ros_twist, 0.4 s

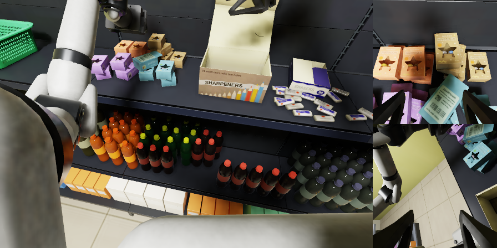R 564 -55 269, -4 86 -51, 59 -39 -70, 52. L 709 214 163, 77 -15 -62, -20 -98 0, 65. Base. Camera 67 58 386, 69 -1 -73, -1 -100 0

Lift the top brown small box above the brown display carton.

right_twist: {linear: {x: 0.000, y: 0.000, z: 0.000}, angular: {x: 0.00, y: 0.00, z: 0.00}}
right_gripper: {position: 0.052}
left_twist: {linear: {x: 0.000, y: 0.000, z: 0.000}, angular: {x: 0.00, y: 0.00, z: 0.00}}
left_gripper: {position: 0.064}
cmd_vel: {linear: {x: 0.039, y: -0.032}, angular: {z: 0.027}}
